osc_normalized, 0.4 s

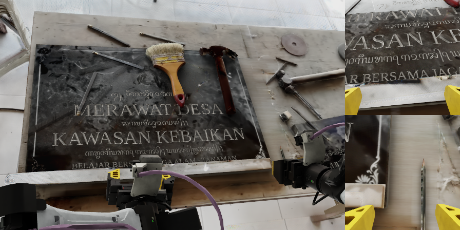R 295 -445 57, 60 8 -79, 18 -98 4, 60. L 242 -65 49, 87 7 -49, 7 -100 -1, 84. Camera 2 7 719, 51 -19 -84, -1 -98 22

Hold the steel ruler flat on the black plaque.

[0.012, -0.089, -0.101, 0.042, -0.034, -0.071, -0.26, 0.002, -0.003, -0.001, 0.005, 0.000, -0.005, -0.80]
